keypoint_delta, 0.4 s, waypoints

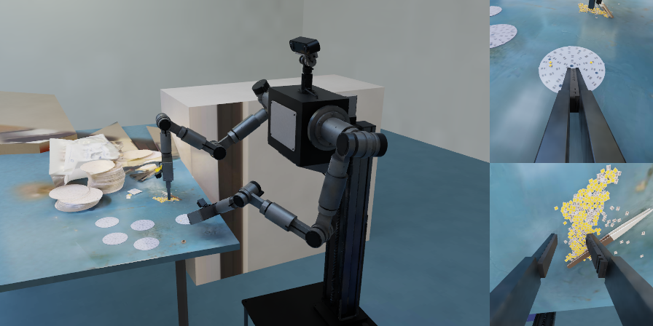R -321 810 1825, 0 100 0, -18 0 98, 33. L -203 820 1630, -61 52 60, 70 1 71, 0. Base. Camera 837, 0 34 94, 100 0 0

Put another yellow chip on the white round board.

R499512500500500496499500505 L500501500502503499502503499 B500500500
